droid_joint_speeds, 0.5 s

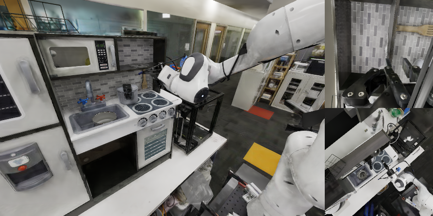R joints 19 -8 -8 -128 -153 145 59, 678 82 727, 100 -10 1, 1 -9 -100, 28. Camera 88 518 910, 66 -58 -48, -64 -77 5

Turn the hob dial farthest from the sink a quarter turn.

[-0.08, -0.17, 0.21, -0.76, 0.22, -0.70, -1.04, 0.68]
